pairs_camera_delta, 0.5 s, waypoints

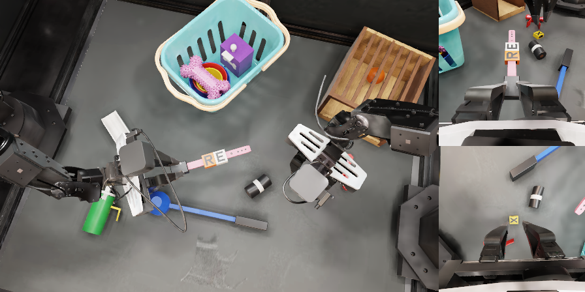R 169 66 652, -22 51 83, -77 -62 18, 39. L -84 46 643, 79 -5 61, 28 92 -29, 23. Camera 700, -1 -29 -96

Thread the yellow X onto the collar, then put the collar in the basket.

R: position x=+2 y=+1 z=+3 rotation rx=-0.3 ry=+0.4 rz=+0.4 grip=+1 | L: position x=+0 y=+0 z=+0 rotation rx=+0.0 ry=+0.1 rz=+0.0 grip=-23
